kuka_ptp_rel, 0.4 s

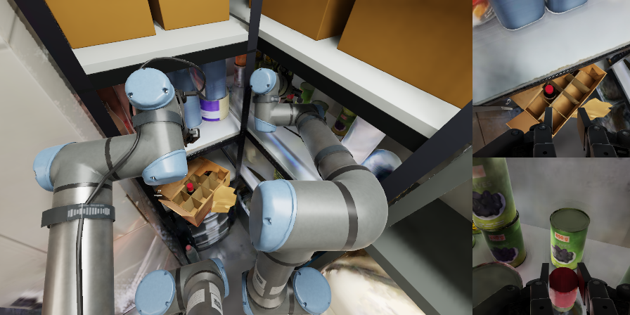R joints 89 -81 93 -157 -123 21, 691 -250 532, 67 -56 -49, -64 -77 0, 29. L joints -76 -57 -106 -81 88 5, 372 172 531, 44 6 -90, 13 -99 0, 26. Camera -70 18 998, 64 -4 -77, -2 -100 3

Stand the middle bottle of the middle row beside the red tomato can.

R: PTP_REL {A1 0.18, A2 -0.07, A3 0.13, A4 0.26, A5 -0.15, A6 -0.07}
R: GRIP(0.0)
L: GRIP(26.4)
